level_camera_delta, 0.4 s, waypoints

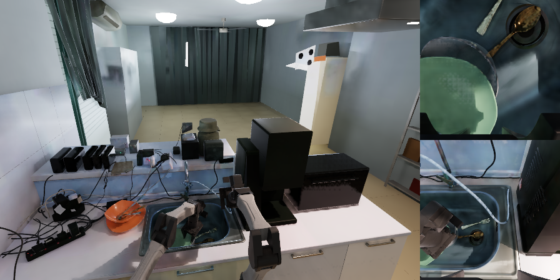R 107 746 907, -14 64 75, 98 1 18, 74. L -131 1023 956, -10 98 18, 87 18 -46, 44. Camera 992, 0 38 93, 100 0 0

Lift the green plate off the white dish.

R500500500 L499517492498501504501
